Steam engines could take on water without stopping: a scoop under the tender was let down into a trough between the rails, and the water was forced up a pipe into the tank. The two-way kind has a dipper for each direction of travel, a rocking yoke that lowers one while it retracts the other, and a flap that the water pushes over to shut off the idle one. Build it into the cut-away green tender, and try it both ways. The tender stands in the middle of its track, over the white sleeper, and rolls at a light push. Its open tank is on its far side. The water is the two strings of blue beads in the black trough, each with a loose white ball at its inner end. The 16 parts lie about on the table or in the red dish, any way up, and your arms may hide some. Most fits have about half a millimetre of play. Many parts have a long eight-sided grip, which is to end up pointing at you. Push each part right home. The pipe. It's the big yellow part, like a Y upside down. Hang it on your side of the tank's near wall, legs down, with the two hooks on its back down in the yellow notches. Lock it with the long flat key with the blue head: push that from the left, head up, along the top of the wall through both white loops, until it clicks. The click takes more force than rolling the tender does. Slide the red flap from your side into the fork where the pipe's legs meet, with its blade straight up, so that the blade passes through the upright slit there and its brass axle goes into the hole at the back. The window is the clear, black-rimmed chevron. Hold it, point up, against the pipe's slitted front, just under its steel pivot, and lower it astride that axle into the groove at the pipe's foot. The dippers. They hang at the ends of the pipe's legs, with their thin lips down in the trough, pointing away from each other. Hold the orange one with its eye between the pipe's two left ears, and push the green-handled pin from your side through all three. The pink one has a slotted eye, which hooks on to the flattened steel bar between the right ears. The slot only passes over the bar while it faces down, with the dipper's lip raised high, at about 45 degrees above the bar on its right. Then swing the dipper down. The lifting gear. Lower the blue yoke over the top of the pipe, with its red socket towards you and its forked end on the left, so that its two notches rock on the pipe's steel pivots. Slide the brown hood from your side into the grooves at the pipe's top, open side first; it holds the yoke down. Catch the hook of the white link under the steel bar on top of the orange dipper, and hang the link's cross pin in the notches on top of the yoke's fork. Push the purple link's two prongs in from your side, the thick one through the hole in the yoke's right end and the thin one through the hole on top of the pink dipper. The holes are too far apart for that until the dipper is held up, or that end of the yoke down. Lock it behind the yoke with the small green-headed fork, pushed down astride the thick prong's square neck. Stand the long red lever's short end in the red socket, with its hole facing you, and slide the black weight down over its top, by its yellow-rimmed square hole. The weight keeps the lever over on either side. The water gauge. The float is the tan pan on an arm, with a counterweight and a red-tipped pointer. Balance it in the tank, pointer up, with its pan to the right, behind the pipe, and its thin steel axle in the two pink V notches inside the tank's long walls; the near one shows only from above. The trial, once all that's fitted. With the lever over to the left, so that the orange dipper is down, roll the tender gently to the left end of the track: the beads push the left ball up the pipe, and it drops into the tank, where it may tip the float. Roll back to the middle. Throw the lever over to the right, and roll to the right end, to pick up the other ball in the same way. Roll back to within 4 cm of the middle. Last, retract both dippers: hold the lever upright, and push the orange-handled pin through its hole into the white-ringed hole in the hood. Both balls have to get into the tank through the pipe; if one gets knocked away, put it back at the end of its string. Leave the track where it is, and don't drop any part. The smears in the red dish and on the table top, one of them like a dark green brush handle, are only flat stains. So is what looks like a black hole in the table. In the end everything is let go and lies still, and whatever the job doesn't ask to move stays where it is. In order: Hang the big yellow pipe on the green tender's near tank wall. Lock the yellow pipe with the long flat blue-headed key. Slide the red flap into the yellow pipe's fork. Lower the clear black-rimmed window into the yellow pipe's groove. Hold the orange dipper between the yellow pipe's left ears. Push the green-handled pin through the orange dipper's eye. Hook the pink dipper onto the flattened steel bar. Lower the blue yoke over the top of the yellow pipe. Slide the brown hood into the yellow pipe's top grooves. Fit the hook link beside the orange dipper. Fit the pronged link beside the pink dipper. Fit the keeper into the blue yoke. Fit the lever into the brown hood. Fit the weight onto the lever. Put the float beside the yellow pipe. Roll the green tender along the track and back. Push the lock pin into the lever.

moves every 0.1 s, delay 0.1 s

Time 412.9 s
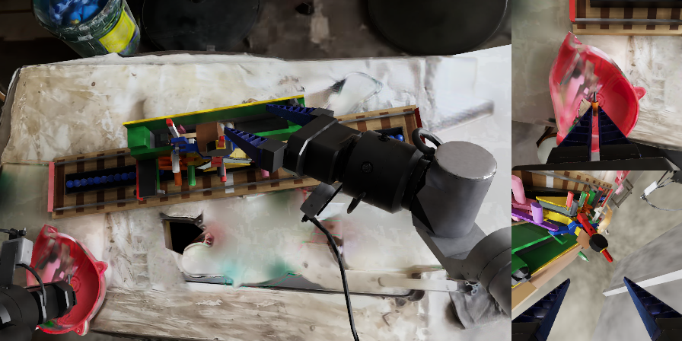C572 R469659317412521543455431443103e551613231 L378709260495596529599501514012e333595245

L500486499
L500487500
L501487500
L501486500
